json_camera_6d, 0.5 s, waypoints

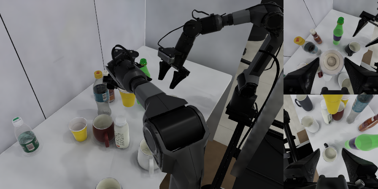R 99 -53 886, -38 86 35, -55 -51 66, 65. L -48 -31 785, 2 18 98, 100 7 -4, 73. Camera 754, 0 -74 -67
{"right": {"position": [0.099, -0.053, 0.886], "rotation": [-0.744, -0.064, -0.665, -0.547, -0.514, 0.661], "gripper": 0.065}, "left": {"position": [-0.048, -0.031, 0.785], "rotation": [0.078, -0.981, 0.180, 0.997, 0.073, -0.037], "gripper": 0.073}}

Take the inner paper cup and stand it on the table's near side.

{"right": {"position": [0.079, -0.059, 0.846], "rotation": [-0.441, -0.154, -0.884, -0.794, -0.394, 0.464], "gripper": 0.080}, "left": {"position": [0.025, -0.040, 0.790], "rotation": [0.363, -0.929, 0.068, 0.886, 0.322, -0.335], "gripper": 0.071}}
